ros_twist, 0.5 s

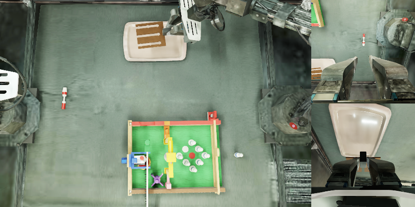R 259 -60 119, -3 49 -87, -99 -12 -3, 14. L 0 295 338, 1 -1 -100, 0 100 -1, 20. Camera -116 -4 858, 18 -2 -98, 0 -100 2

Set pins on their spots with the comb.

right_twist: {linear: {x: 0.023, y: -0.003, z: -0.075}, angular: {x: 0.03, y: 0.06, z: -0.15}}
right_gripper: {position: 0.000}
left_twist: {linear: {x: 0.000, y: 0.000, z: 0.000}, angular: {x: 0.00, y: 0.00, z: 0.00}}
left_gripper: {position: 0.020}
